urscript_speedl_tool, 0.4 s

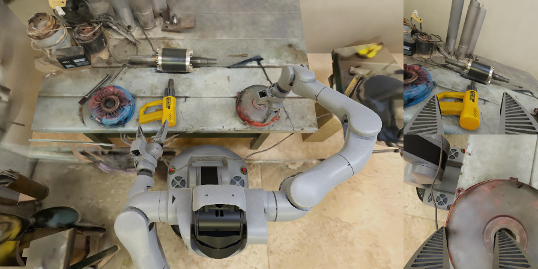R 306 1217 512, -16 98 -9, -21 6 98, 92. L -209 1071 395, 1 35 94, 94 -33 11, 119. Camera 1283, 0 95 31, 100 0 0

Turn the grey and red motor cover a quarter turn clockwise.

speedl(in_tool([0.045, 0.011, -0.005, -0.05, 0.01, 0.21]), a=5) # right
rq_move(100) # right
speedl(in_tool([0.000, 0.000, 0.000, 0.00, 0.00, 0.00]), a=5) # left
rq_move(2) # left
